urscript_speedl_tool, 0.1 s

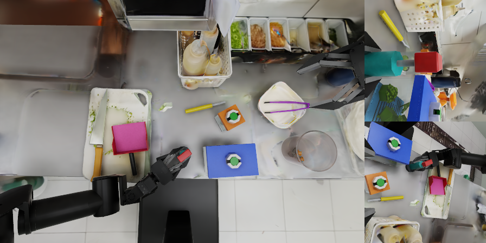R 269 361 121, -69 71 -17, -24 0 97, 69. L 13 648 -28, 78 15 61, 61 1 -79, 30. Camera 707, 1 99 14, 100 -1 0

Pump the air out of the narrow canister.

speedl(in_tool([0.000, 0.000, 0.000, 0.00, 0.00, 0.00]), a=5) # right
rq_move(88) # right
speedl(in_tool([-0.009, -0.002, 0.002, 0.07, -0.02, 0.06]), a=5) # left
rq_move(116) # left
